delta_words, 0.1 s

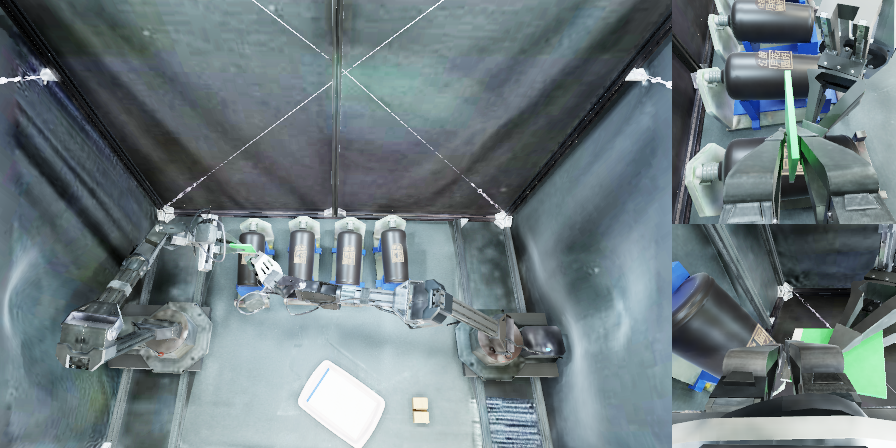R -243 1091 431, -78 35 52, -26 -93 24, 0. L -258 1045 446, 86 51 4, -3 13 -99, 3. Camera 1260, 1 89 45, 100 -1 0

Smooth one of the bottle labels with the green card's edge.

R left 2 down 6 near 2 tipaway 0 L right 1 down 8 near 3 tipnear 3 close 3
